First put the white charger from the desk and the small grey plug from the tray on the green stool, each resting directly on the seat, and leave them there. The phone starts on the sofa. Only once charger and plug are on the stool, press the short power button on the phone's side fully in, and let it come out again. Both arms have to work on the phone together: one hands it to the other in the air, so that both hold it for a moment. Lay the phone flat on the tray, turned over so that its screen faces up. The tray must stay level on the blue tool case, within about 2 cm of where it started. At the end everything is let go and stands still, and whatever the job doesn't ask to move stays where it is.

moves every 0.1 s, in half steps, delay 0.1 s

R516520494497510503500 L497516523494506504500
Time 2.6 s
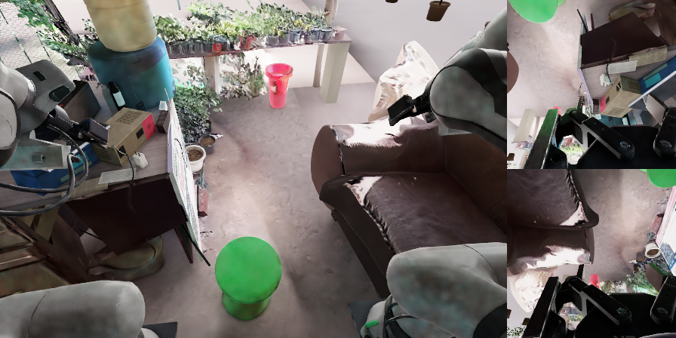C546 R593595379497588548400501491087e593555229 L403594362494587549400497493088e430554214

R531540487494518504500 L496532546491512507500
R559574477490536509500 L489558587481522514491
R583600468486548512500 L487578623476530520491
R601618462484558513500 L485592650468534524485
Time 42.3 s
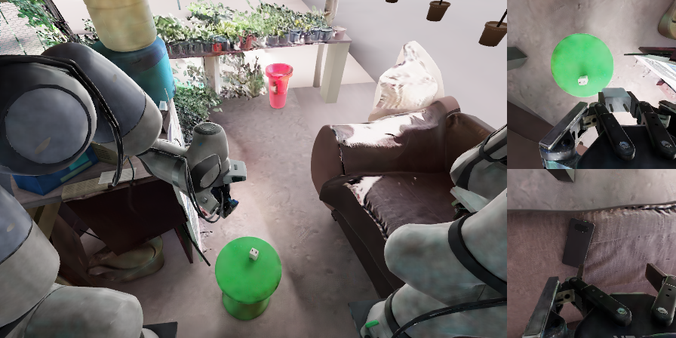C546 R660680352500600499477501597087e602529301 L470682377499600499422500563037e432534306

L539668449502494496490
L542666453503494497490
R505520487501506503500 L546662459
R513542475500512504500 L549662460503496499490
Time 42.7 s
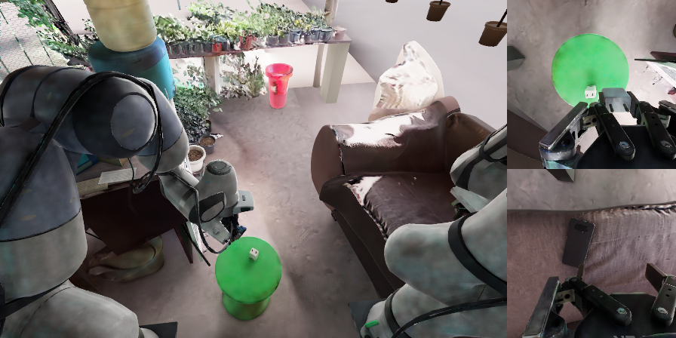C546 R660680352500600499477501597087e602529301 L476712368500600498420501560037e443549326

R522570457501518507500 L549662462
R532592444501520507500 L548664464503496497490
R540606436501522507500 L540652473503494497490
R543610434500522506500 L530642480504494495490
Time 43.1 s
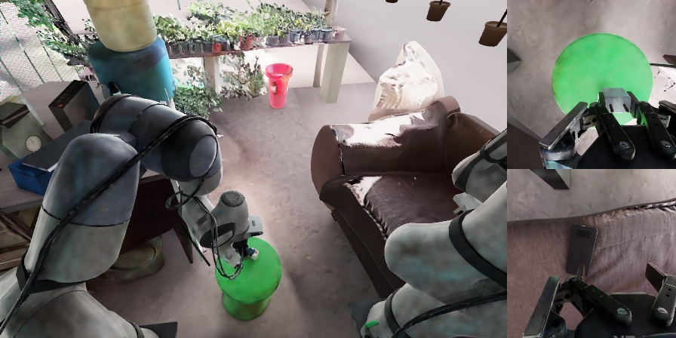C546 R660688347494600501487498599087e607531307 L482736361498600498419500559037e460569335

R544612443498522506500 L521624491504494495490
R541612448500522506500 L514612502504494495490
R535606458500518504500 L510588507502494494490
R529600467501514503500 L509570508502496494490
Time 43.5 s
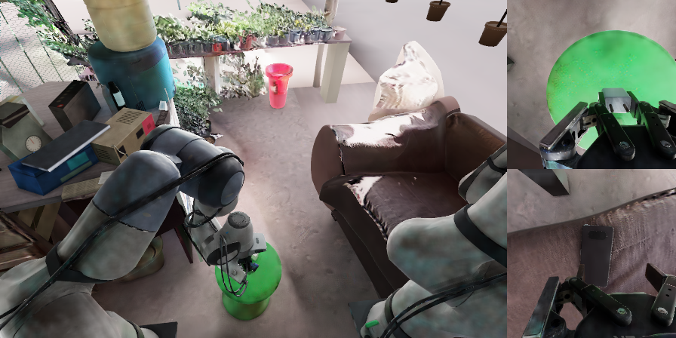C546 R665703338490599502500498600087e620539317 L484757358498600498419499559037e469588339

R520596478500510500500 L510548507502496494490
R514594488500506500500 L511532505502494494490
R508584497 L509520504502494494490
R505576498 L510514502502494494490
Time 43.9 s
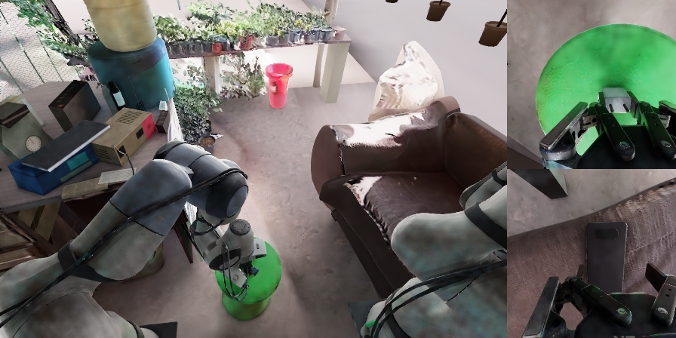C546 R666717334487599503506498600087e634549321 L484767359498600498419499559037e471599341

R507550499 L509504499502494494490
R508528497 L508504501502494494490
R510508496 L508504501502494494490
R510496496 L508504501502494494490
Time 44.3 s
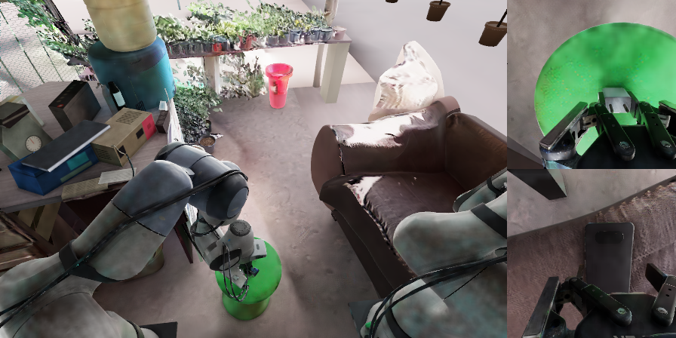C546 R666726335486599503506498600087e642556322 L484768359498600498419499559037e471600341

R509492495500498494500 L508504501502494494490
R507492494 L508504501502494494490
R503494493 L508504501502494494490
R499494493 L508504501502494494490
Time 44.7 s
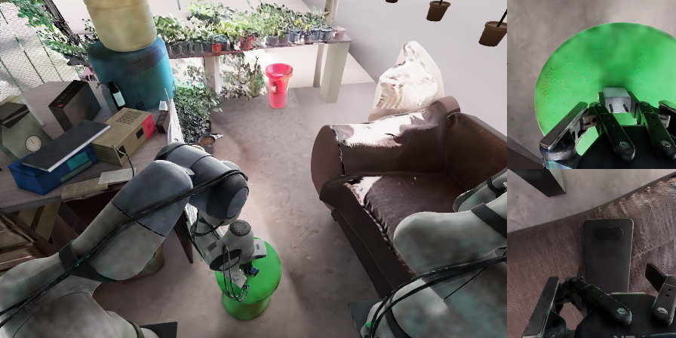C546 R667726335488599503506498600087e642557322 L484768359498600498419499559037e471600341

R497496492 L508504501502494494490
R494496493 L508504501502494494490
R493496495 L508504501502494494490
R493496497 L508504501502494494490
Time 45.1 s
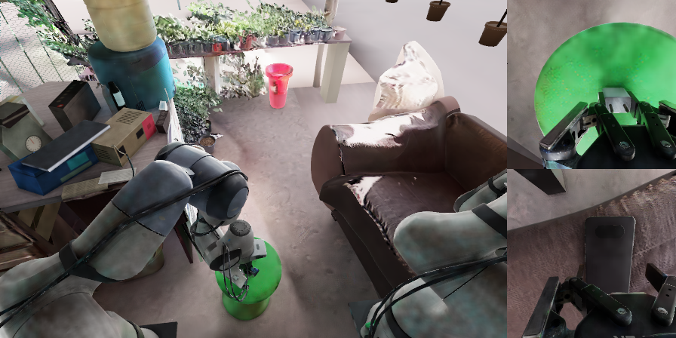C546 R668726334489599503506498600087e643557322 L484768359498600498419499559037e471600341

R496496498 L508504501502494494490
R497494501 L508504501502494494490
R500494500 L508504501502494494490
R502494501 L508504501502494494490
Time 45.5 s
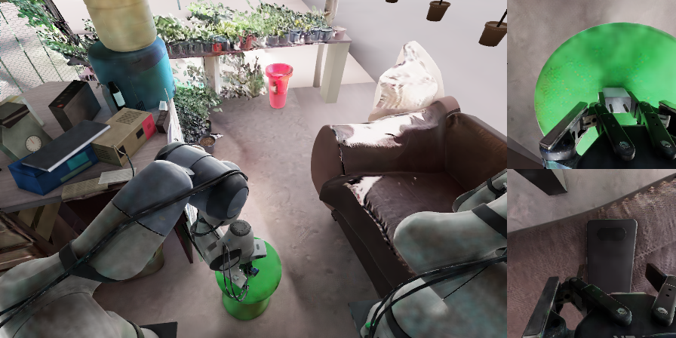C546 R667726334489599502505498600087e643557322 L484768359498600498419499559037e471600341

R502494501 L508504501502494494490
R500496500 L508504501502494494490
L508504501502494494490
L508504501502494494490
L508504501502494494490
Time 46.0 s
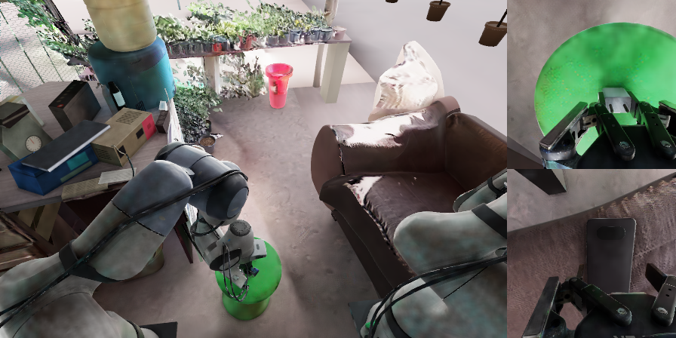C546 R667725334489599503505498600087e642556321 L484768359498600498419499559037e471600341

L508504501502494494490
L508504501502494494490
R501506503 L508504501502494494533
R502512505500502496500 L508504501502494494533
R502516505 L508504501502494494533
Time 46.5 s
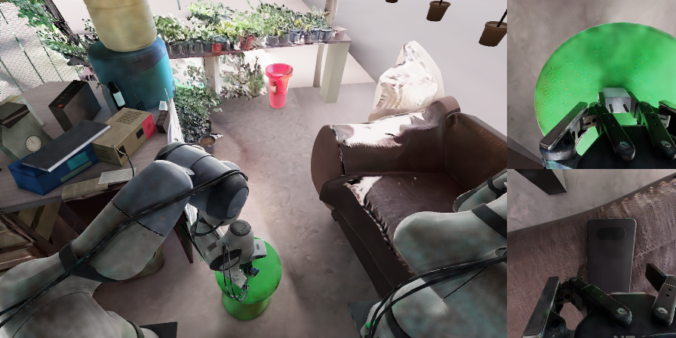C546 R667725334489599503505498600087e642556321 L484768359498600498419499559041e471600341

R502522505 L509502499502496494525
R501528503500500496500 L507498494502498496513
R503532499 L505492493
R503536499 L505488493
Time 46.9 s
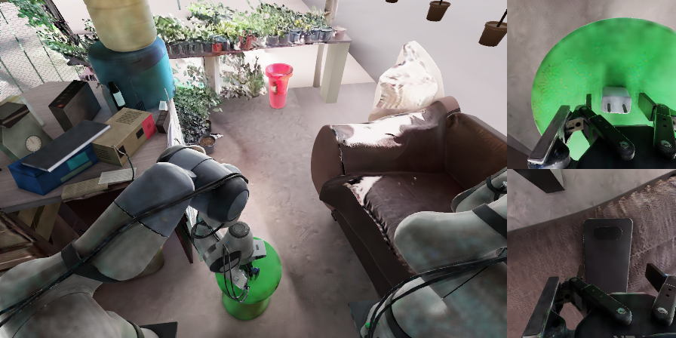C546 R667725335491600503506497600087e643557321 L485770360500600500418500557069e471602341

R501540498 L504488495
R503538499 L502488494
R506538502 L500488496
R508540506 L497488497
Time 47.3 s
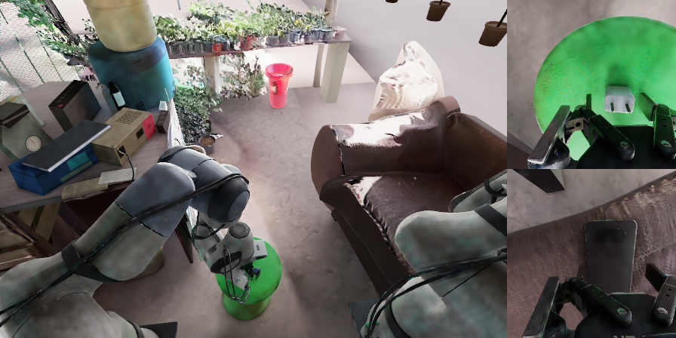C546 R666727334492600503506498600087e645558320 L486770360500600500418500557069e471602341

R510538507 L497488497
R511542509 L495490496
R511544509 L493492495
R511544509 L495496496
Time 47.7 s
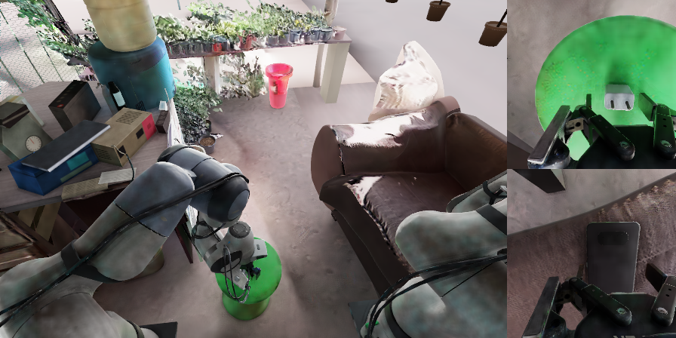C546 R666729334492600503506498600087e646560320 L486769360500600500418500557069e471601340

R512544507 L495498496
R512546507
R514544508
R513544510
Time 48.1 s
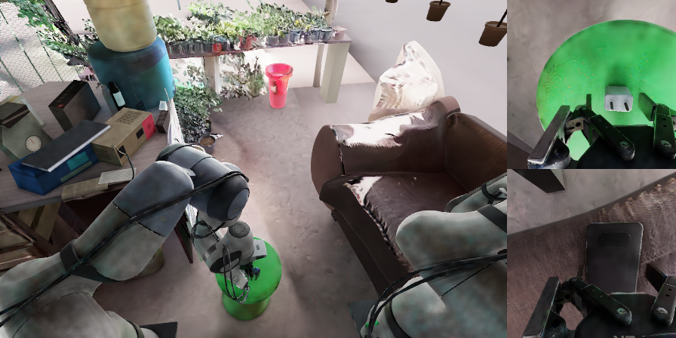C546 R665731334492600502506498600087e648562320 L485768359500600500418500557069e471600340

R500500500500500500500 L500500500
R500500500
hold
hold
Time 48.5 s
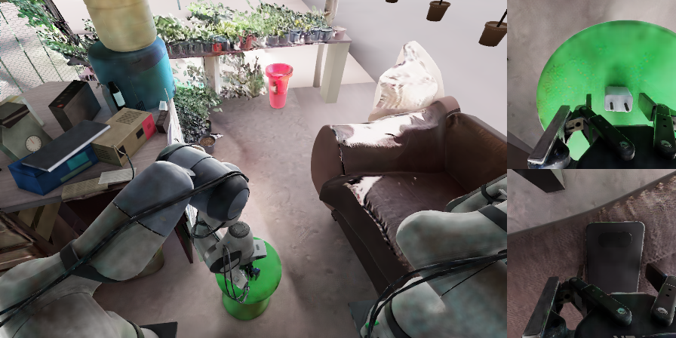C546 R666732334492600503507498600087e649563320 L485768359500600500418500557069e471600340

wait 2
R500506500
R503510503
R505514504
R507520505
R508526506501498498500
R510528507
R508534506
R508540506
R508542506
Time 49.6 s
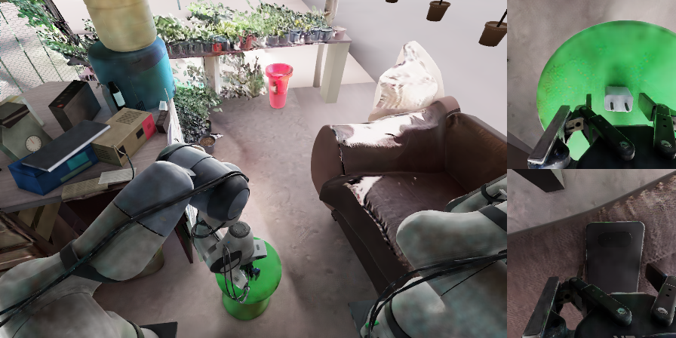C546 R666732334492600503507498600087e649564320 L485768359500600499418500557069e471600340

R509544508
R511546509
R512544512
R513546510
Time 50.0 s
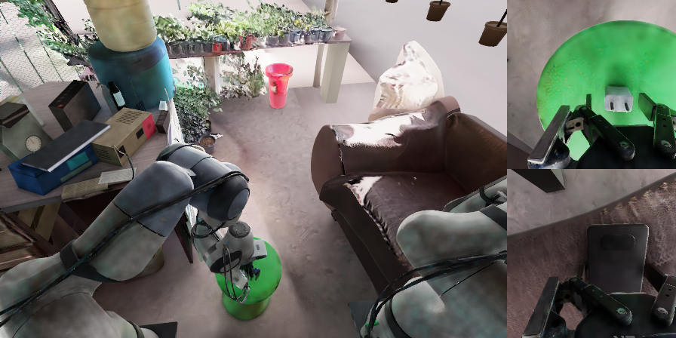C546 R665734334492600502507498600087e650565320 L485768359500600499418500557069e471600340

R513548510
R500500500500500500500
hold
hold
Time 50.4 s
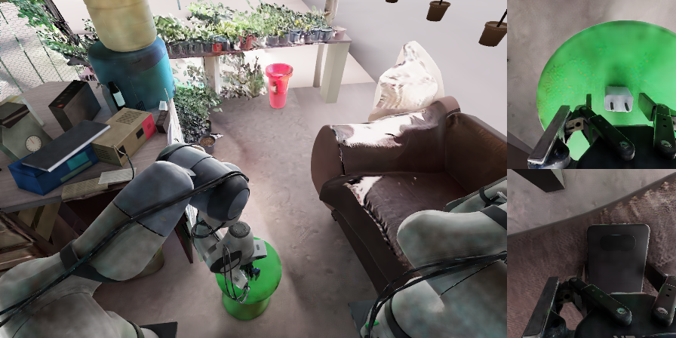C546 R665735334492600502507498600088e651566320 L485768359500600499418500557069e471600340

hold
R500500500500500500460
R500500500500500500460
R500500500500500500460
R496510494499500502460
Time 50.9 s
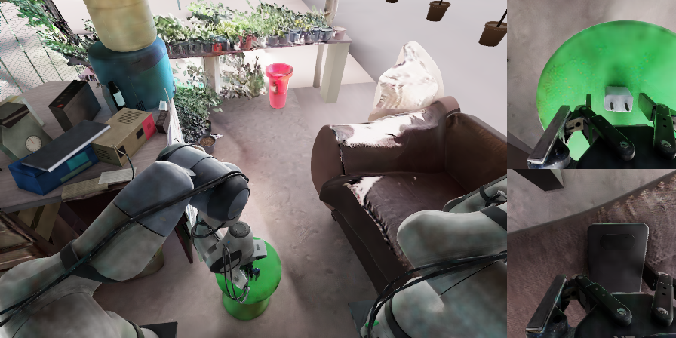C546 R665733334493600503506498600076e650565320 L485768359500600499418500557069e471600340

R496512494499502502460
R499512497499500502460
R502510501
R504508502
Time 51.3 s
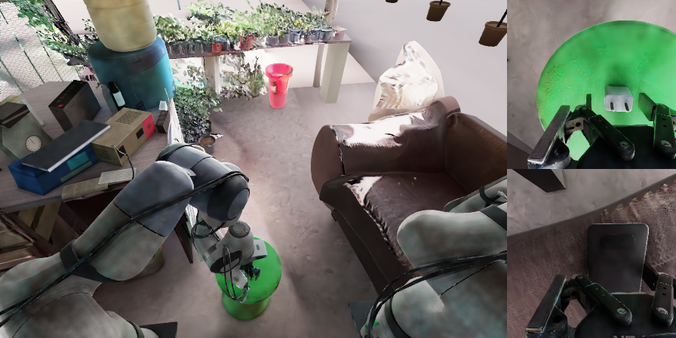C546 R665734333492600502506498600076e650565320 L485768359500600499418500557069e471600340

R504508502
R504508502
R504508502
R504508502
R504508502
R504508502
R504508502
R504508502
R504508502
R504508502
R504508502
R504508502
R504508502
R504508502
R504508502
R504508502
R504508502
R504508502
R504508502
R504480502 L500472500
R506452500 L500444500
R503402503 L500396500
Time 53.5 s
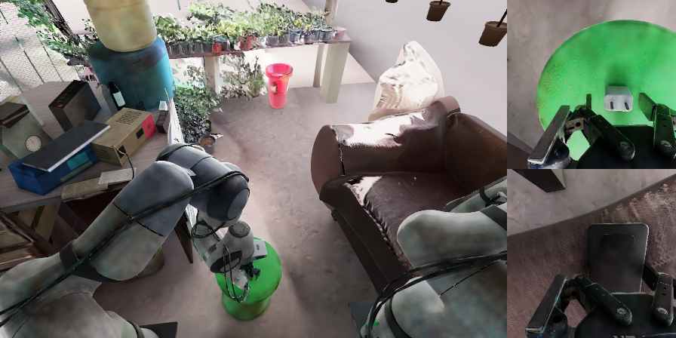C546 R665734333492600502506498600076e649564320 L486768359500600500418500557069e471598340

R501354509501500503490 L495354496
R469322537502500512490 L490320498490494498500
R436306564505500519490 L486302498483488495500
R402314589505500528490 L483294504472478488505
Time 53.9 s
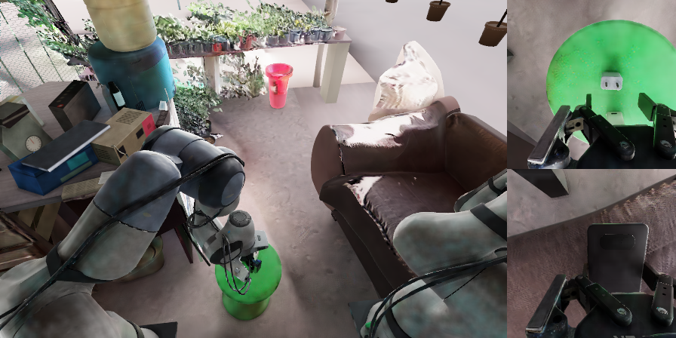C546 R666721333487599502507499600076e638553321 L487752361500600499417500555069e466584339

R380334599506500533490 L479294515467474482505
R374356599507502535490 L472298525464470478507
R380370595506502537490 L472306531464468478500
R386378591508502538490 L479316530464468476506
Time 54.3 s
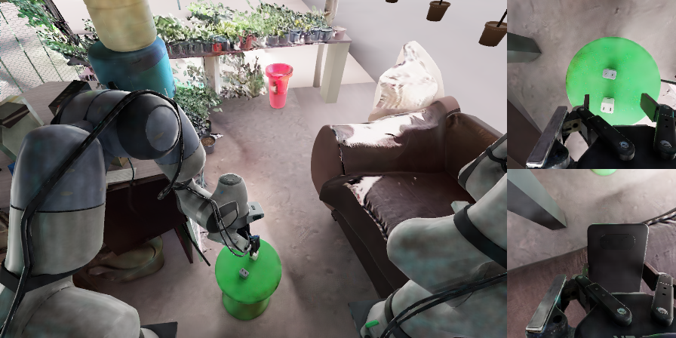C546 R648698348468595503508499600076e616537316 L485722363507598482409514540075e440560338

R388380591508500538490 L490322528464468476500
R385380597509500536490 L500324530464466476506
R380380604510502537490 L503322540464464478500
R371382606512504540490 L502324553464464478500
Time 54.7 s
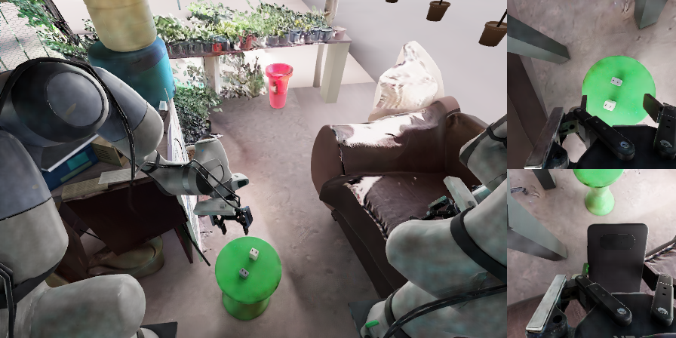C546 R630683357449586503508502600076e607532309 L482697365522590463406529516082e420548329

R366384602513504540490 L501328564464462476500
R360386595513504540490 L500342567464460476500
R356388589513506540490 L499354569464458476500
R351388585513506540490 L500372567463456476505
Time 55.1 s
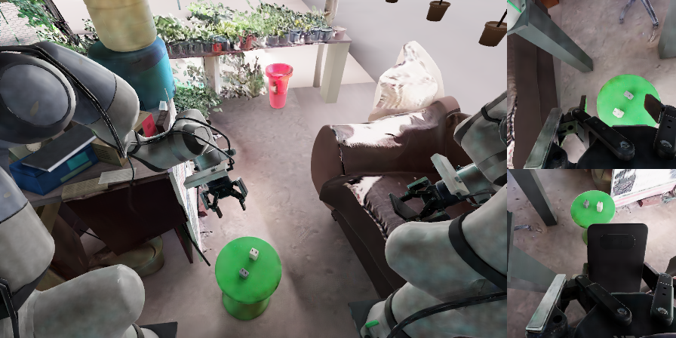C546 R610669367432573505509502600076e601530306 L481673369538578450408539490083e415542321

R347390579513506540490 L502384568462454477505
R342392570512504538490 L502400568461454479505
R337396562512506538490 L501414570459454478500
R332398553512506538490 L501430570457454478500
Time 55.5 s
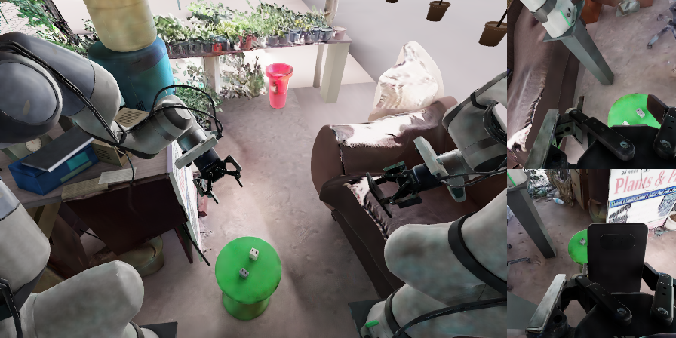C546 R590657375419558507510502599076e598529305 L481658373554564446416542466088e411542320

R330398548512506538490 L498440571455452477500
R330398543512506540490 L498446573455452477500
R332398542512506540490 L495448574455452477500
R332398542512508540490 L493448573455452477500
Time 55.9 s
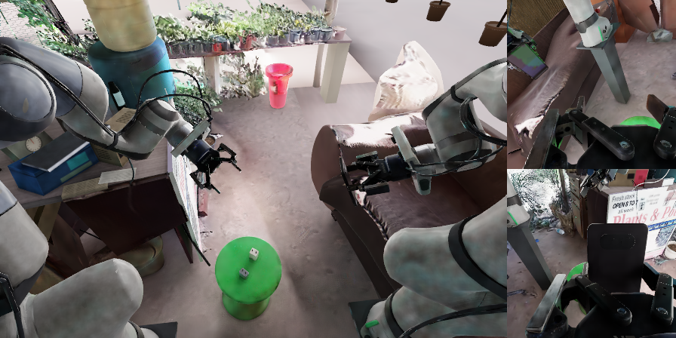C546 R563644381408538509511502599076e593528303 L482647378574543448433538436088e406544322

R332398542512508540490 L492446570455454477500
R333398540512508540490 L490446570455454477500
R333398540512506540490 L486446568455454477500
R333402540510506537490 L485448565455454479500
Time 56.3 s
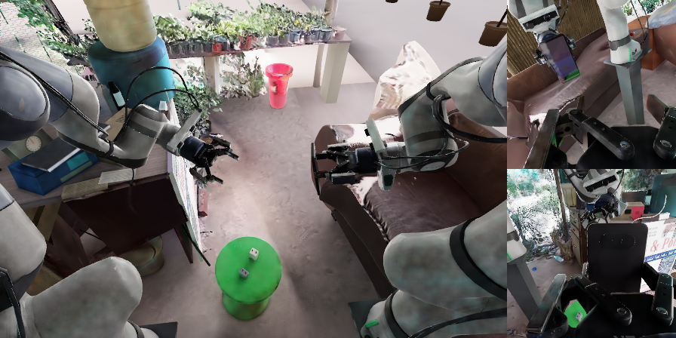C546 R538633385402519511512503599076e589528302 L483639385588523458453526416088e401547323

R333406540511506535490 L484450558455454479500
R336426539510506528490 L494454550458456482500
R341442543509506521490 L504458543459458483500
R368460544510506513490 L521472526472470490500
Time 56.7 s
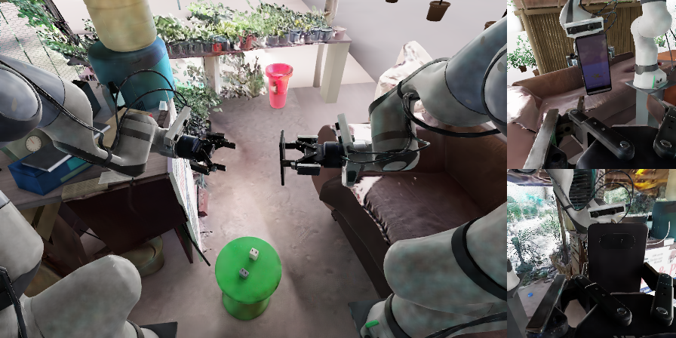C546 R514623387401504512512504599076e585528303 L484631392597505475475509404088e398548323

R392474550508506508490 L538482514484482497500
R432480547508506506490 L528492510494490504500
R461484546508506506490 L513496514499492508500
R478484543508508506490 L499500519501492509500
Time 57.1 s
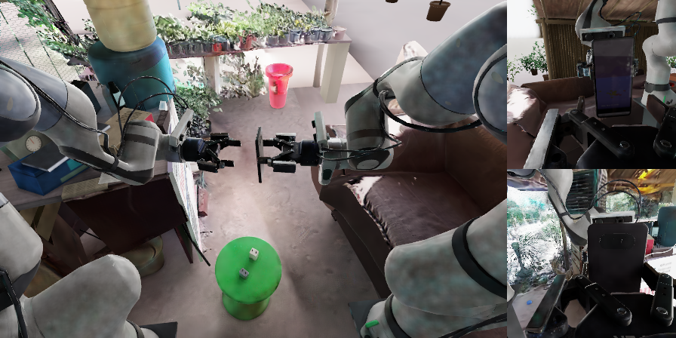C546 R500621388401502511511504599076e582528304 L490628392598496482482501402088e398547322

R485482541508508506490 L491502520501492509500
R486482539509508504490 L489502521501492509500
R484480537509508504490 L490502519501492509500
R485482531507506503490 L491500516501494507500
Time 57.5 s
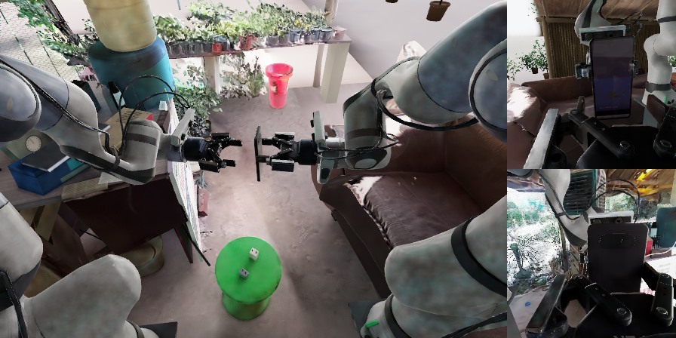C546 R499621390401501512512503599076e582528306 L490629392598498483483500401088e399547322

R488490519506504502490 L492498509
R490496509 L494498504
R495502502
hold
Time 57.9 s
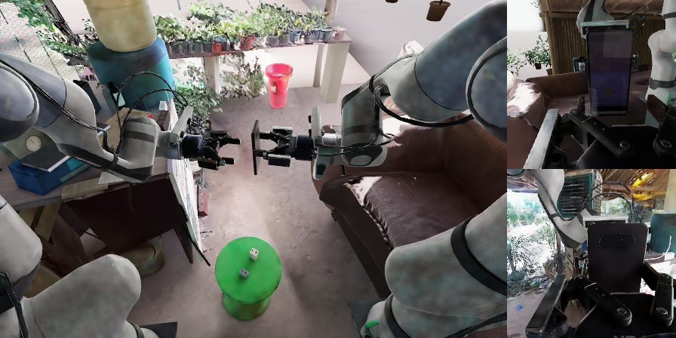C546 R498619393401499515515500599076e582529307 L489628394599501485485500401088e399545321

hold
hold
hold
hold
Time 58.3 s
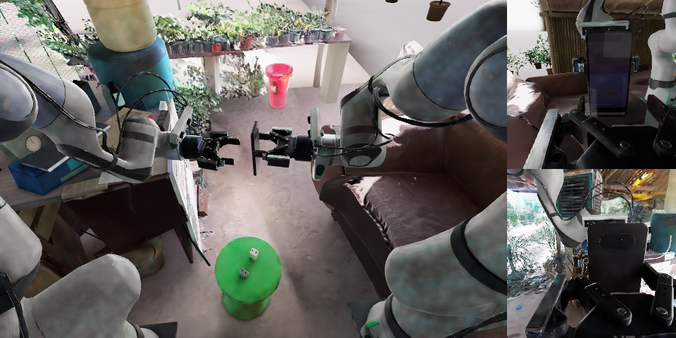C546 R497619393401499515515500599076e582529307 L489628394599501485485500401088e399545320

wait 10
L520502500499500497500
L538504498498500495500
L552506496498500495500
L558510492
L549510492499500497500
L541510491
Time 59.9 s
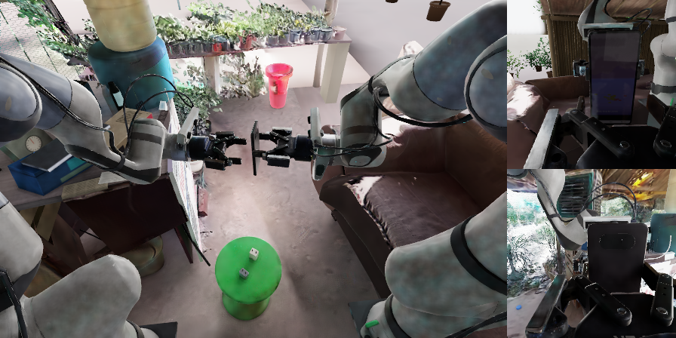C546 R497619393401499515515500599076e582529307 L495628394599498485485498401088e400546322

L532508492
L527508492
L518506493
L519506491
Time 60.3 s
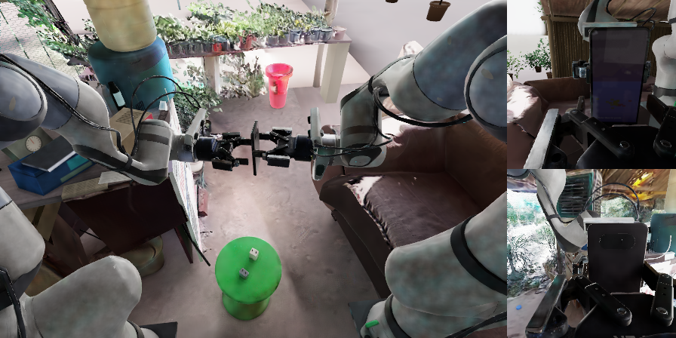C546 R497619393401499515515500599076e582529307 L500628393599497486485498401088e401547323

L521506491
L521508491
L521508491
L519508491
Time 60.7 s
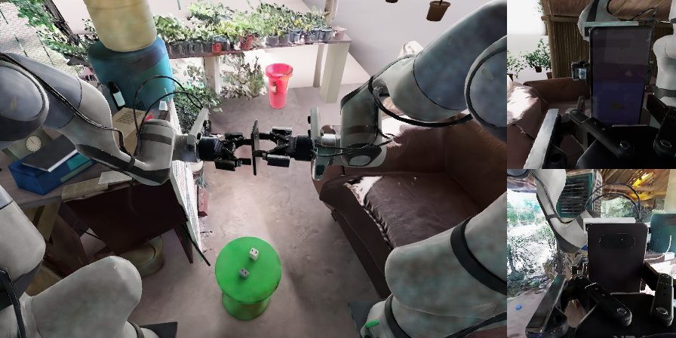C546 R497619393401499515515500599076e582529307 L502628393599497486486497401088e401547324

L515508491
L512508492
L508508492
L507506494
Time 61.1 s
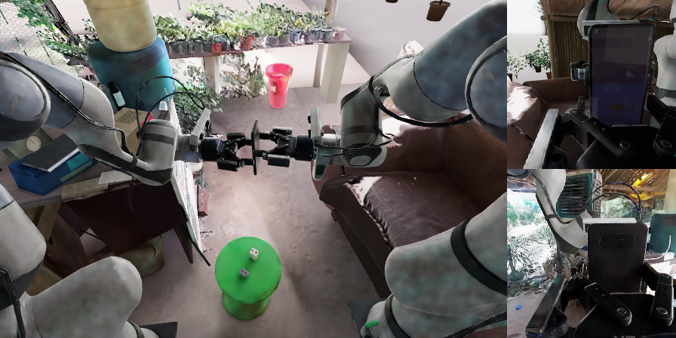C546 R498619393401499515515500599076e582529307 L503628393599497486485497401088e402547324

L507506494504500502460
L507506494504500502460
L505506493502502501460
R497498497 L503504497502502501460
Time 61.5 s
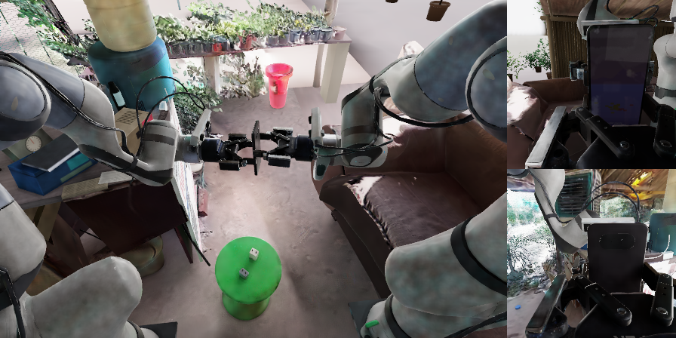C546 R498619393401499515515500599076e582529307 L503629392599497486485498401076e402547324

R497498497 L503504497502500501460
R496498498 L503504497502500501460
R496498498 L503504497
R496496498 L503504499
R496496498 L503504499
R496496498
R496496498
R496496498
R496496498
R496496498
R496496498
R496496498
R496496498
R496496498
R496496498500498500514
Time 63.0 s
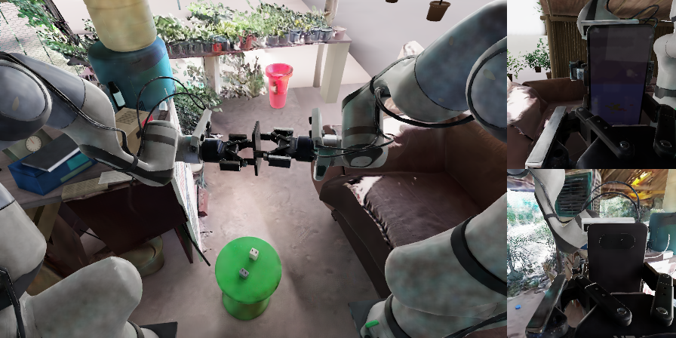C546 R498620393401499515515500599076e582529307 L504629392599497485485498401076e402547324

R496496498500498500512
R496496498500498500512
R496498498500498500510
R503510503 L497494501
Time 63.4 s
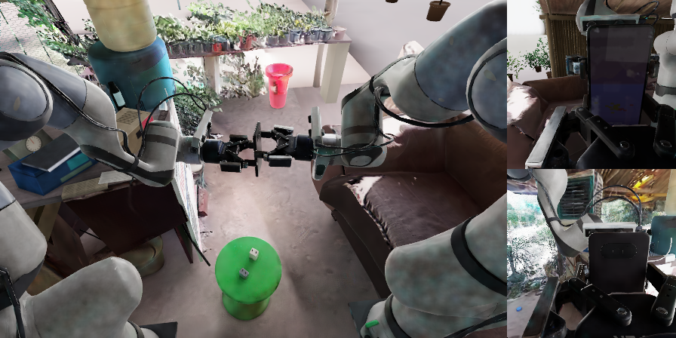C546 R497617392401498514514500599088e582529306 L505630392599498485485499401076e403547324

R507516505 L492490503
R508518506 L491490505
R508518506 L492490503
R507516503 L493490501
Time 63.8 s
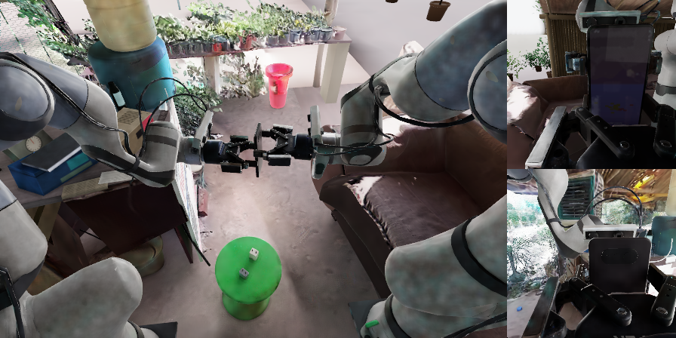C546 R497617393401498514514500599087e582529306 L505631392599498486486499401076e403547324

R506512502 L496490500
R504510500 L496490498
R530508495 L469492502
R557508489 L440494507
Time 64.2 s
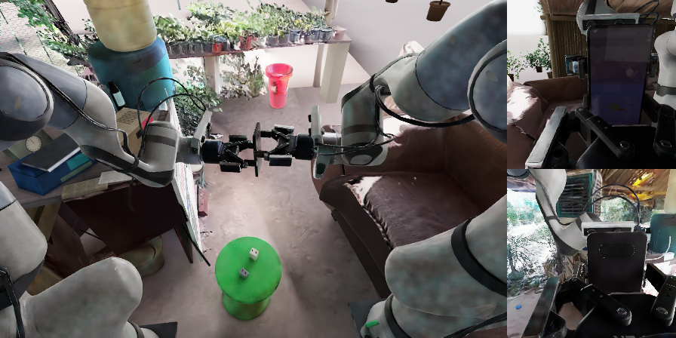C546 R498618393401500514514500599087e582529306 L504630392599497486486499401076e402547324

R591504484 L404492512507508505490
R617496480 L377492513513516510490
R613488480 L360482513526528520490
R600482479502502505500 L357472515535536526490
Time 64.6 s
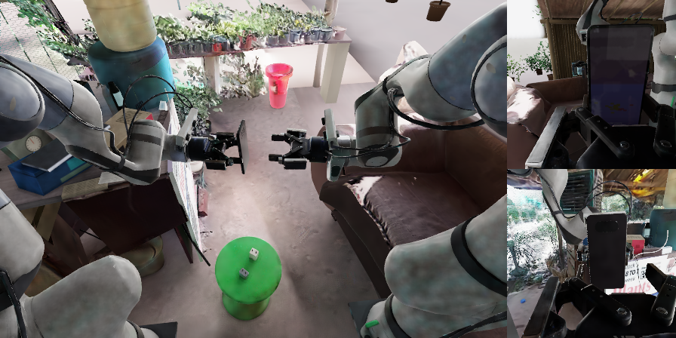C546 R507621392401501513513501599087e584528306 L494629394599497485485502401076e400547323

R561478480 L358466518541542531490
R527478481 L360464519544544534490
R505478483 L361466520546546535490
R499478482 L359470521549546534490
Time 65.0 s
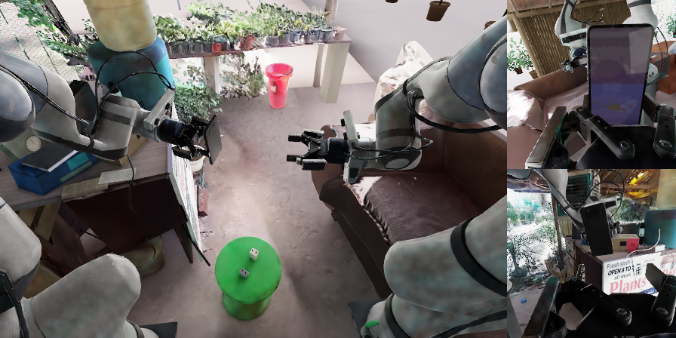C546 R520622392401500515515502599087e587528306 L469622396593515467464520409076e397546320

R498480484 L354474521550546532490
R498480484 L351478524550544530490
R499484487 L345482528551544528490
R502488490 L343484532551544528490
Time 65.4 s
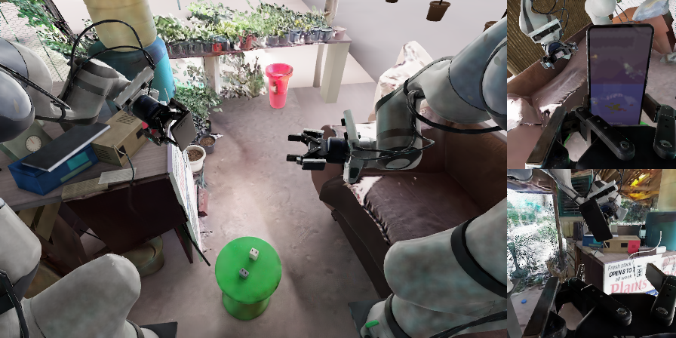C546 R520620390401499514514501599087e587528305 L448615398580538454442533426076e397546320

R502494494 L338490538548546529490
R503498499 L334494543548546529490
R503500503 L329504551547546528490
R502502505 L325512559547546527490
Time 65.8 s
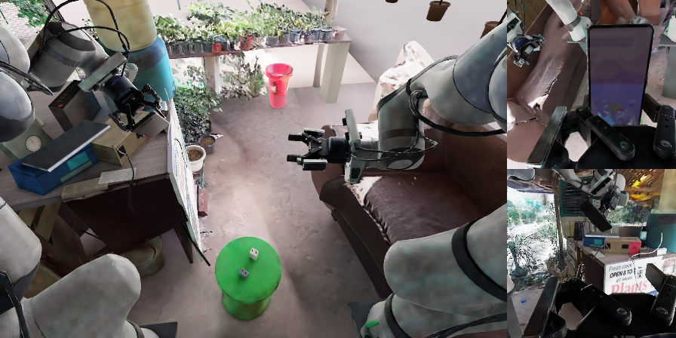C546 R520619389401499514514500599087e586528302 L425610400563561451423540450076e396546320

R500502506 L320522565546546526490
R498502506 L314528569546544526490
R498502504 L311536572544544525490
R498502506 L310540574546544526490
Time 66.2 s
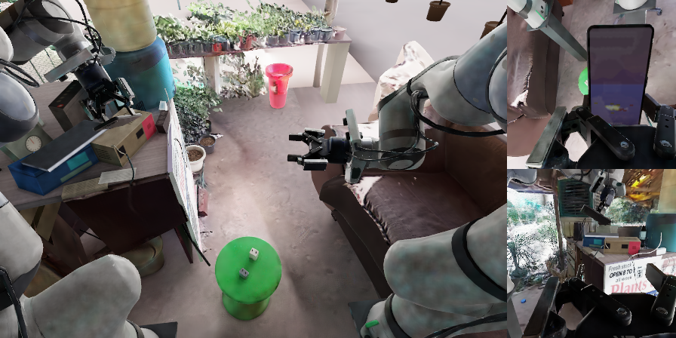C546 R520619389401499514514500599087e586528302 L400609406543579457410537478076e395549322

R498502506 L310546580546542526490
R498502506 L311550583545542528490
R498502506 L307550581545540528490
R498502506 L305548581545540528490
